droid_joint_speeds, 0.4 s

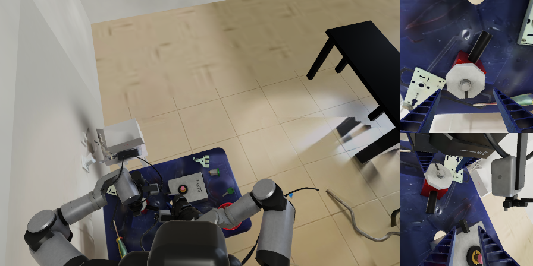R joints -81 -35 108 -126 7 62 -36, 311 92 166, 50 65 -58, 81 -12 57, 35. L joints -43 61 -48 -114 63 88 104, 307 233 116, 0 -1 -100, -95 -31 1, 83. Camera 73 -40 1272, 46 0 -89, 1 -100 1

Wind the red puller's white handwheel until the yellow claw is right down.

[0.83, 0.49, 0.00, 0.90, 1.00, -0.18, -0.10, 0.65, -0.03, 0.02, -0.05, 0.00, 0.02, -0.03, -0.01, 0.19]
